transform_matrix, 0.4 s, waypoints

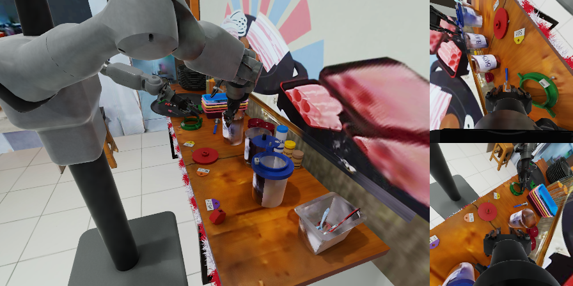R 555 -30 191, 8 49 -87, 63 65 43, 31. L 502 312 90, 76 -32 -57, -44 39 -81, 27. Camera 266 -771 590, 25 81 -53, 96 -29 -1
right matrix: -0.775 0.627 0.083 0.555 0.580 0.652 0.488 -0.030 0.252 0.426 -0.869 0.191; gripper: 0.031
left matrix: -0.480 -0.442 0.758 0.502 -0.863 0.394 -0.317 0.312 -0.158 -0.806 -0.570 0.090; gripper: 0.027

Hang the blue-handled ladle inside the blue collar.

right matrix: -0.519 0.850 0.091 0.532 0.635 0.312 0.707 0.034 0.572 0.425 -0.701 0.141; gripper: 0.032
left matrix: -0.481 -0.442 0.758 0.502 -0.862 0.395 -0.317 0.312 -0.159 -0.806 -0.571 0.090; gripper: 0.026
